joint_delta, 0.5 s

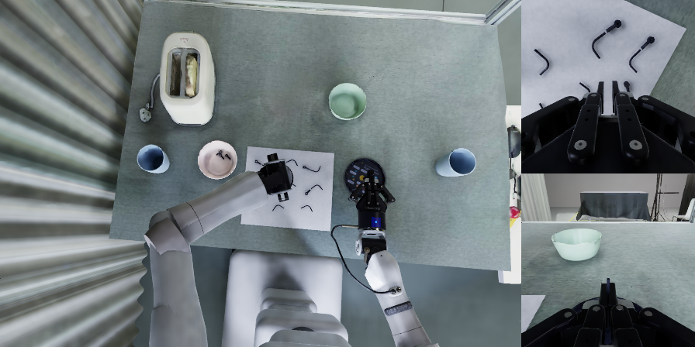R joints -6 -4 24 -71 74 20 -10, 466 -178 60, 99 -2 -17, -2 -100 0, 4. L joints -65 17 -92 -69 149 12 61, 442 90 65, 17 -4 -99, 94 31 15, 12. Camera 298 130 1049, 15 1 -99, 6 -100 0

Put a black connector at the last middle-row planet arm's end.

R500500500500500500500496 L469560471512456633440499
